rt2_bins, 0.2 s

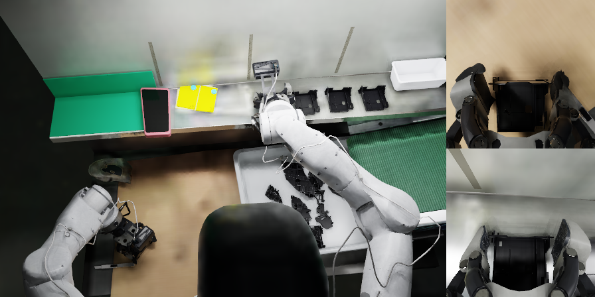R 677 -146 381, 83 -5 -56, 2 -99 11, 86. L 338 291 29, -42 -49 -77, -78 63 2, 78. Camera 7 25 1315, 47 -2 -88, -8 -100 -2

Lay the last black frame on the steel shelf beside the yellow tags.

0 128 128 132 128 128 128 74 132 124 148 126 118 128 176
